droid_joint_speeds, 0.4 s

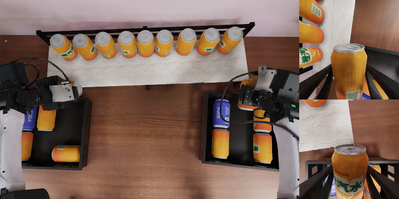R joints -15 114 95 -46 -2 -9, 469 -363 138, 42 -6 -90, -10 -100 2, 65. L joints 15 117 106 -62 22 94, 460 311 162, 36 -29 -89, -93 -19 -32, 66. Camera 297 -4 849, 19 2 -98, 1 -100 -1

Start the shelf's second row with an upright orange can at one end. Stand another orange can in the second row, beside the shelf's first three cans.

[0.10, -0.09, -0.20, 0.68, -0.04, 0.11, 0.73, -0.11, -0.04, -0.19, 0.71, 0.31, -0.68, 0.74]
